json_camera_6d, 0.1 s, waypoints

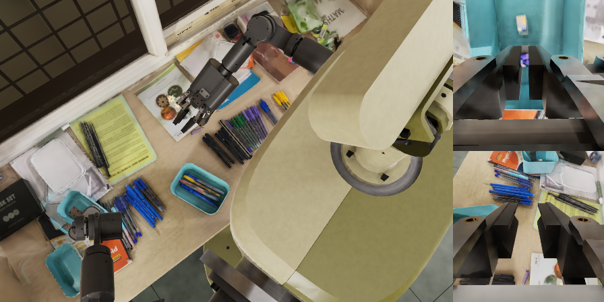R -123 -76 1093, -59 61 53, -71 -70 3, 19. L -427 210 1217, -28 10 96, 57 -78 25, 6. Base. Camera 1287, 0 -30 -95
{"right": {"position": [-0.123, -0.076, 1.093], "rotation": [-0.392, 0.356, -0.848, -0.710, -0.704, 0.032], "gripper": 0.019}, "left": {"position": [-0.427, 0.210, 1.217], "rotation": [-0.770, -0.618, -0.159, 0.575, -0.780, 0.248], "gripper": 0.006}, "base": [0.000, 0.000, 0.000]}

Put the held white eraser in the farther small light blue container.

{"right": {"position": [-0.123, -0.076, 1.093], "rotation": [-0.404, 0.351, -0.845, -0.705, -0.708, 0.042], "gripper": 0.022}, "left": {"position": [-0.427, 0.212, 1.226], "rotation": [-0.770, -0.618, -0.159, 0.575, -0.780, 0.248], "gripper": 0.002}, "base": [0.000, 0.000, 0.001]}
